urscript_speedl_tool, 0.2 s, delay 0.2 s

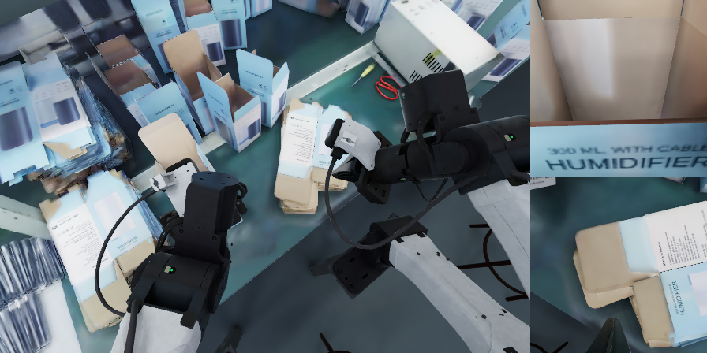R 138 441 186, -52 83 20, 39 2 92, 0. L -115 473 145, -23 74 63, 87 -13 48, 83. Camera 596, 0 93 38, 100 0 0

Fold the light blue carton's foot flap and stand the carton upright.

speedl(in_tool([-0.002, -0.001, 0.003, -0.01, 0.00, 0.01]), a=5) # right
rq_move(255) # right
speedl(in_tool([0.038, 0.034, 0.058, -0.11, 0.71, 0.16]), a=5) # left
rq_move(44) # left
